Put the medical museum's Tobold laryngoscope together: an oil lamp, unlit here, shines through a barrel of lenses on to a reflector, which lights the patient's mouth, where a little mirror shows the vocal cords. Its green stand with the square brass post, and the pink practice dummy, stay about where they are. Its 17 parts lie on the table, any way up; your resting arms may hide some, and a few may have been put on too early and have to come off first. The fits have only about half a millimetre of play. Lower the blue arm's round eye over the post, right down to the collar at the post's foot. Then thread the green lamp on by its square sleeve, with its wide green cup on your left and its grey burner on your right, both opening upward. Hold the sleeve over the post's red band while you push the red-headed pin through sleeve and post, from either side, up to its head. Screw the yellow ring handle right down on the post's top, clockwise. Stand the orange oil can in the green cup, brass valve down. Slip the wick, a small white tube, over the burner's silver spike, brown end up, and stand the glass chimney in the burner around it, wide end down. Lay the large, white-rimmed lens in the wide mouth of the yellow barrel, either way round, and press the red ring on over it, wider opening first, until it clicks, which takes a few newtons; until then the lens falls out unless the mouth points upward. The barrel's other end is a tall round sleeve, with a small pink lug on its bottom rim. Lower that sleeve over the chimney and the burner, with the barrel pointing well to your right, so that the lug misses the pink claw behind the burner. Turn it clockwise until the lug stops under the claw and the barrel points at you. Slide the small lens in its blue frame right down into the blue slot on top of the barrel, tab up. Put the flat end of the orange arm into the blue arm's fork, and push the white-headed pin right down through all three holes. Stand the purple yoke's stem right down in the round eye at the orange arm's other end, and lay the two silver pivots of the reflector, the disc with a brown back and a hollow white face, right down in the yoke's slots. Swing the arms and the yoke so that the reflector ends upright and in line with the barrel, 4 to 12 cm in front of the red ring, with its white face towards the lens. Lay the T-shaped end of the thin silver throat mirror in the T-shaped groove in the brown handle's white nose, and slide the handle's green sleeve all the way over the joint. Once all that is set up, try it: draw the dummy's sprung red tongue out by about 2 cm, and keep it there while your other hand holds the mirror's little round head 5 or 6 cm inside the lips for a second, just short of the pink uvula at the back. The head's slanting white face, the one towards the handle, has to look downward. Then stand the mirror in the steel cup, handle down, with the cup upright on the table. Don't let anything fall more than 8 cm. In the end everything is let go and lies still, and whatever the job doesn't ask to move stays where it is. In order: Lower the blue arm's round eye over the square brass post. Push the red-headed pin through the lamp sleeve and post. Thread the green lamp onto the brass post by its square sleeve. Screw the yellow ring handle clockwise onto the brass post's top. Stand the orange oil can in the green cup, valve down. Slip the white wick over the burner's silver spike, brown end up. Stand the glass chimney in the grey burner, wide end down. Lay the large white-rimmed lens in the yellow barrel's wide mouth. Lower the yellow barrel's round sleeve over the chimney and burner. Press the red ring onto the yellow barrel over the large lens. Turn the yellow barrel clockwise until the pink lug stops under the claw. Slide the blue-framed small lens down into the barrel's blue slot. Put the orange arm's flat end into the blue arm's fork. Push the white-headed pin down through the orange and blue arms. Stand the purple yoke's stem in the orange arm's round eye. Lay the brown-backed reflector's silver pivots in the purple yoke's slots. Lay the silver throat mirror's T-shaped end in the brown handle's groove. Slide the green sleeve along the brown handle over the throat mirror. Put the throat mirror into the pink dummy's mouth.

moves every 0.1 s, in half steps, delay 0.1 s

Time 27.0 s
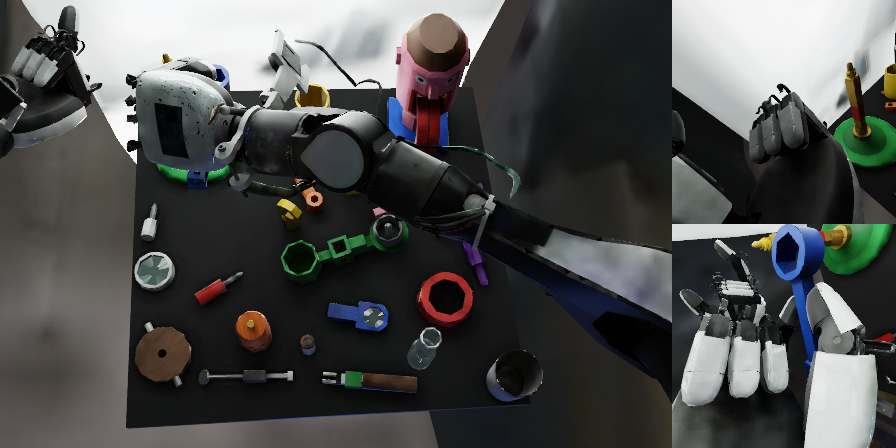C568 R466662346490597521599512493010 L416651373481466592563568538097

R439482517503498488494
R447488512504498490494
R458486510504500494494
R468490509
R476498507504500498494
